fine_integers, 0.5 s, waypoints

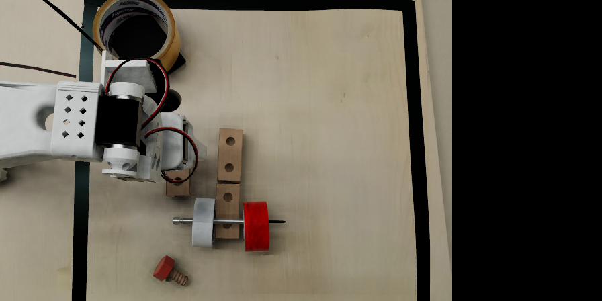R 227 -12 75, 6 -1 -100, -100 0 -6, 38. Camera 286 -73 549, -1 14 -99, 100 1 -1
22722,-1206,7494,-21932,21963,-709,3803

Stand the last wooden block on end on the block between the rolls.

22571,-825,6081,-22073,22016,-482,3864
